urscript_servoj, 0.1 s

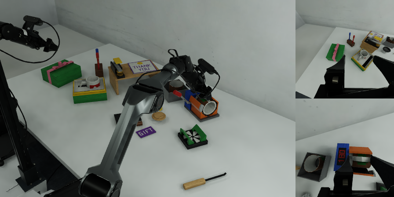R joints 14 139 -130 -20 51 41, 611 -194 106, 61 -11 -78, -27 -96 -8, 61. L joints 14 43 -43 0 38 -1, 250 360 261, 79 21 -57, 24 -97 -1, 82. Camera -274 -748 738, 60 59 -54, 70 -71 -1
servoj([0.2367, 2.4346, -2.2697, -0.3540, 0.8829, 0.7190]) # right
rq_move(99) # right
servoj([0.2493, 0.7567, -0.7427, 0.0020, 0.6546, -0.0095]) # left
rq_move(46) # left

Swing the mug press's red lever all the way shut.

servoj([0.2561, 2.3321, -2.1710, -0.3749, 0.8894, 0.7458]) # right
rq_move(95) # right
rq_move(45) # left
